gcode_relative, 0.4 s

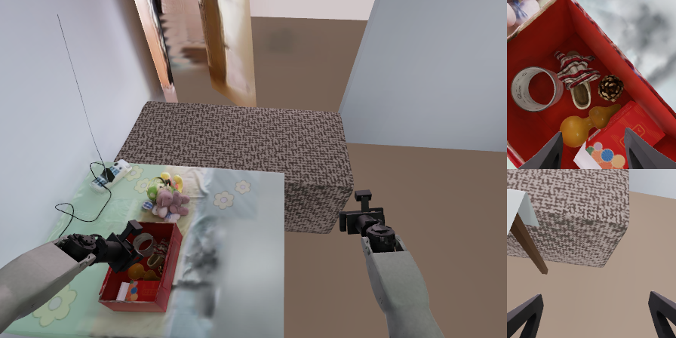R 584 -286 234, 76 -7 -65, 2 -99 14, 89. L 455 445 193, 31 -27 -91, -66 -75 1, 50. Base. Camera 159 62 995, 63 0 -78, 1 -100 0

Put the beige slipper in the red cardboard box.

T2 G91 G1 X-4.0 Y10.6 Z12.3 A1.4 B-0.1 C-1.7 S50.9
